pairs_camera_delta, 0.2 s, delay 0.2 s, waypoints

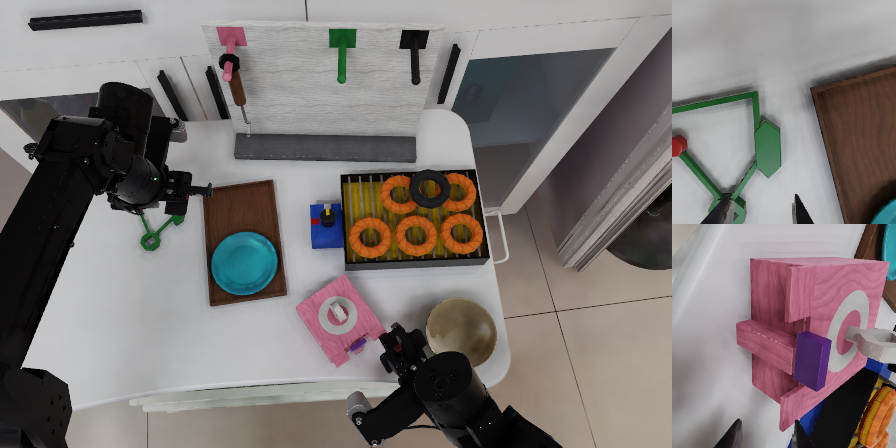R 73 165 700, -42 -28 87, -40 -80 -45, 26. L -249 -33 762, 2 18 98, 100 9 -4, 32. Camera 761, 0 -38 -93

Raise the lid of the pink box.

R: position x=-13 y=-20 z=+4 rotation rx=+2.3 ry=-0.9 rz=+1.0 grip=+1 | L: position x=+1 y=+0 z=+0 rotation rx=+0.0 ry=+0.3 rz=-0.1 grip=-1
